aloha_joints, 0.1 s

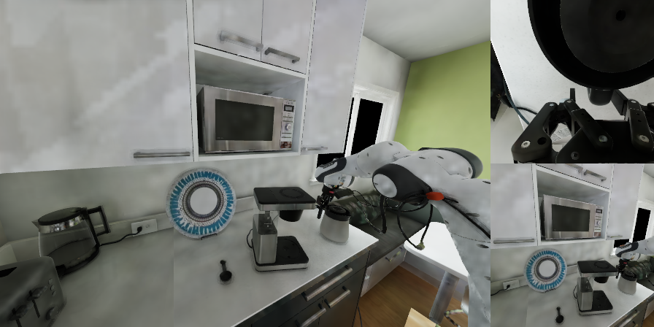R joints 17 25 -52 -105 33 130 -43, 604 -314 145, 22 -3 -97, 11 99 -1, 57. Camera 130 605 618, 83 -52 -21, -53 -85 2
[0.300, 0.430, -0.899, -1.832, 0.569, 2.275, -0.752, 0.65]

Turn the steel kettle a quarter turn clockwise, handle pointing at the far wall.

[0.358, 0.334, -0.961, -1.843, 0.480, 2.215, -0.703, 1.00]
